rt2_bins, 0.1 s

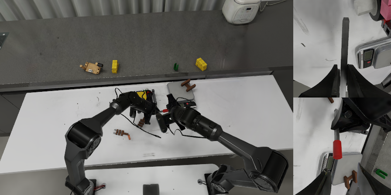R 284 -108 210, 59 12 -80, 73 35 59, 33. L 329 -51 109, 9 -58 -81, 97 -15 21, 8. Camera -98 10 933, 53 -1 -85, -5 -100 -2

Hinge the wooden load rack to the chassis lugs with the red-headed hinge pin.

0 128 130 127 126 127 132 168 128 128 128 128 128 128 255
